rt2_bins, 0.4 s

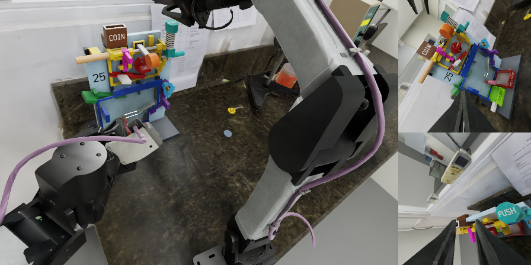R 450 -173 407, 71 52 -48, -2 -66 -75, 26. L 286 -37 244, 90 -43 -11, -33 -48 -81, 0. Camera -34 6 597, 54 -41 -74, -41 -89 20

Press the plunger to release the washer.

0 133 115 126 151 147 129 216 128 128 128 128 128 128 255
